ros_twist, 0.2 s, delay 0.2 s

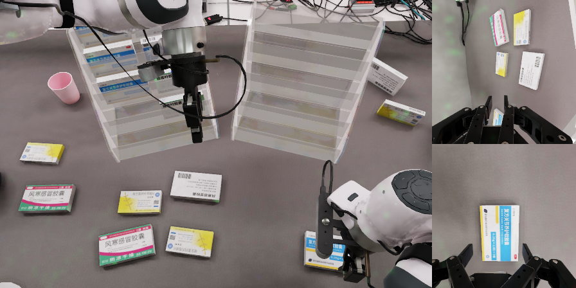R 133 -262 56, -1 0 -100, 98 -17 0, 88. L 347 64 222, -64 -8 -76, 77 0 -64, 26. Camera -23 2 799, 52 3 -86, 0 -100 -4

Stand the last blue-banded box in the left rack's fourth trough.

right_twist: {linear: {x: -0.001, y: 0.003, z: -0.037}, angular: {x: 0.00, y: 0.01, z: -0.01}}
right_gripper: {position: 0.089}
left_twist: {linear: {x: 0.000, y: 0.000, z: 0.000}, angular: {x: 0.00, y: 0.00, z: 0.00}}
left_gripper: {position: 0.026}
